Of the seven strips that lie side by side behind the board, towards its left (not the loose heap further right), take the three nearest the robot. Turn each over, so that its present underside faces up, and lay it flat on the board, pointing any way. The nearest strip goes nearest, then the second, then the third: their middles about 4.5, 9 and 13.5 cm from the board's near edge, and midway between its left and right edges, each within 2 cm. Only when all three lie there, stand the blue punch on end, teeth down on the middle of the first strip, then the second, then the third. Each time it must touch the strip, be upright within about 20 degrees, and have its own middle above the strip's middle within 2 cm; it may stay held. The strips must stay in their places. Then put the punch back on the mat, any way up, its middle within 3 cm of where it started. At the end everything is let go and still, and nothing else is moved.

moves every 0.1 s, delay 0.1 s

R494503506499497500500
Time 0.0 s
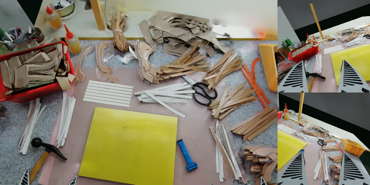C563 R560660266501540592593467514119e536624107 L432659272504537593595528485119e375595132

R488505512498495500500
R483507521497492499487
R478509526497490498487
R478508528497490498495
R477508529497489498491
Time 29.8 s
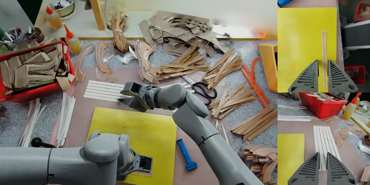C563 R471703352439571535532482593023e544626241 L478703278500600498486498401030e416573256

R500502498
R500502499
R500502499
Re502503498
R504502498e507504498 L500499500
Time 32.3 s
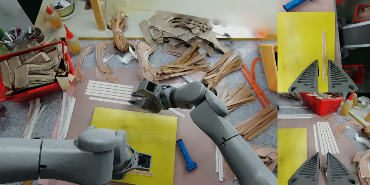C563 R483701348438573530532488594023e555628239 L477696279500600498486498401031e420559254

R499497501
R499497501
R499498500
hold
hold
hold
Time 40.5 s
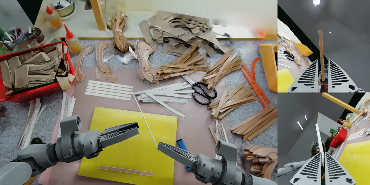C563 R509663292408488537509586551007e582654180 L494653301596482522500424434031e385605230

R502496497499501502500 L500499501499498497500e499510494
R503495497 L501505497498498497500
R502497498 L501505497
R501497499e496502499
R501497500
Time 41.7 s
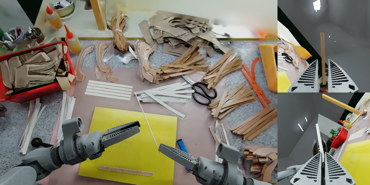C563 R510662290409486538507587549007e581655178 L496653302594477525498423436031e385609229

L511498504
L509498503
L507498502
L505498502
L505498502
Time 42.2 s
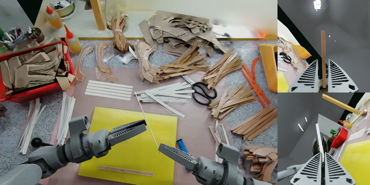C563 R510662290409486538507587549007e581655178 L500652303594477525498423437031e387609231

L505498502
L505497502e500504498
L505497502e500504498
L505506496498501500495
L503505496498501500495
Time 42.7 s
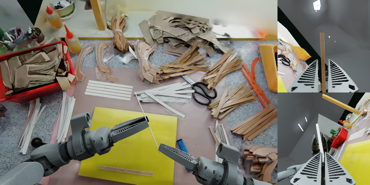C563 R510662290409486538507587549007e581655178 L502650305594476525498423436030e387610231

L501503498499501500495
L500502499499500500495
L501502498500500500495
L500502499500500501495
L499501500500500501495
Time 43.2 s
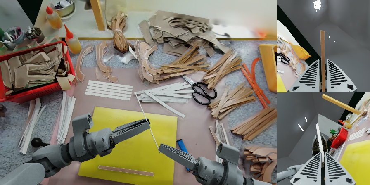C563 R510662290409486538507587549007e581655178 L502651304594476525497422437019e387611230

L500500500500500500495
L501500499500501500495
L501500499500501500495
L500500499500500500495
L500500499500500500495
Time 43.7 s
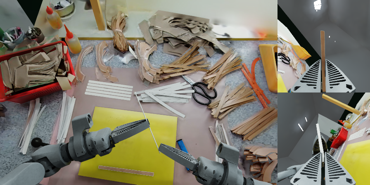C563 R510662290409486538507587549007e581655178 L502651304594477525497422437011e387611231

L500500500500500500495
L500501500500500500495
L500501500500500500495
L500500500500500500508
hold
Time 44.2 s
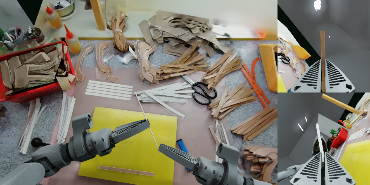C563 R510662290409486538507587549007e581655178 L502651304594476525497422437010e387611230

hold
hold
R500500500500500501518
R500500500500500501518
R500501500500500500510
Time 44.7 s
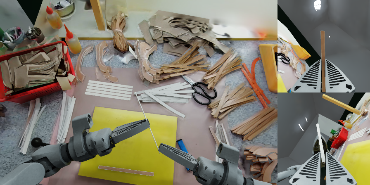C563 R510662290409485538507587549018e581655178 L502651304594476525497422437010e387611231

hold
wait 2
R505499501 L499503499501501503500
R509498502 L499505498502503505500
R518497507 L497507498504505510500
R526496512501500499500 L495510497505507513500
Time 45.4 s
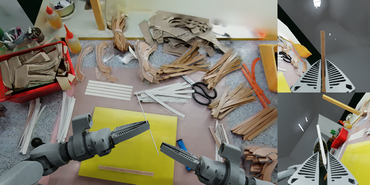C563 R513661291409485538507587549023e583654181 L502654302597483520500424435010e387608231

R521501521504498493500 L493510499506508515500
R511506527507497489500 L493511499506508516500
R504506530508497488500 L493509499507508516500
R502506530509497488500 L492510499507508516500
R501506530509496488500 L492510499506508516500
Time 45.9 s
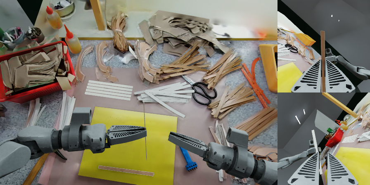C563 R518666302405499532519579558023e586649194 L499662299599509504509434425010e386599234

R501506530509496489500 L493511499506508516500
R500505531509497489500 L494510499507508516500e499485503
R499505530509497489500 L495510498507508516500e500486503
R497504528509496489500 L496512495505508516500
R496504528509496489500e497483530 L496511496506509516500
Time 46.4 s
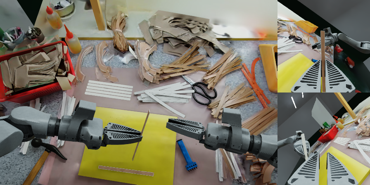C563 R517672314405514527529567569023e585644210 L495669297593535494515446417010e386591236

R494504528510496489500e497483528 L496509497507509516500
R498504529510497488500 L496509497507509516500
R495504527509497488500 L496509496506509516500
R491505525509497489500 L497509497506509516500
R489506523509496489500 L497510497507509516500
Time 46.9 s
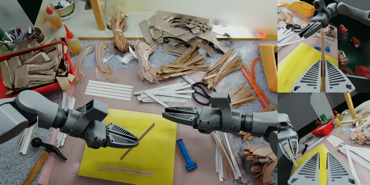C563 R514678327409533523537546580023e581636224 L490678295575564485514462408010e389583241

R488507522509496489500 L497510496507509516500e508490508
R486506521509496489500 L496510496506509516500e510491508
R484507520508496489500 L496511494506509516500
R483507519508496489500 L497511494506509516500
R482506518509497489500e493490511 L497510496507509516500
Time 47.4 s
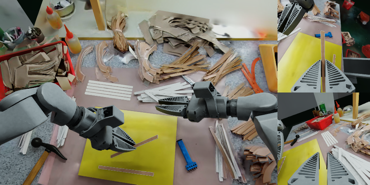C563 R508685336416550522539526588023e574631232 L486685293551585484508477403010e396577245

R481507516509496489500e493491509 L496510496507509516500
R482505517509496489500 L496510496506509516500
R481506517509496488500 L497510496506509516500
R479507515508496489500 L497510497507509516500
R479506514508496490500 L497510497507509516500
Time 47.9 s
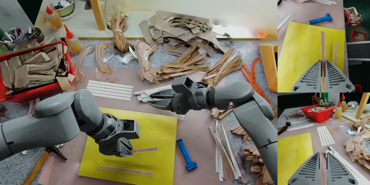C563 R501691343426563525537507593023e570628237 L483691291525596489498489401010e405572251

R482506513507497491500 L497510497506508515500
R488503508504498494500 L499506498504506510500
R491501506503498496500 L500506498503504507500
R494503505503499496500 L499508499503504507500
R493502504503499497500 L499509499503504506500
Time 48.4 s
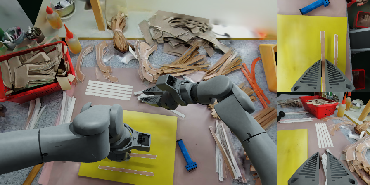C563 R495693348434570527532494594023e564625240 L480696290505600495489496401010e416570255

R494503503501499497500 L500506500503503505500
R496502502 L500505500501501503500
R496500501501499499500 L500505500
R498501500 L499505500
R497501501 L500506499
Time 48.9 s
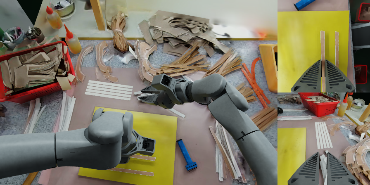C563 R493694350436572528531490595023e562625241 L480699290499600498486498401010e421570257

R498501501501500499500 L501506500
L501505499
L502503499e504496500
R502504498 L502502500e504495500
R501504498 L503498502
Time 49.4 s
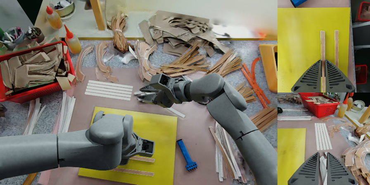C563 R492694350436571529530489595023e561625241 L479702289498600498486498401010e422571257

R501503499 L502498500
L502499499
L502499499
hold
hold
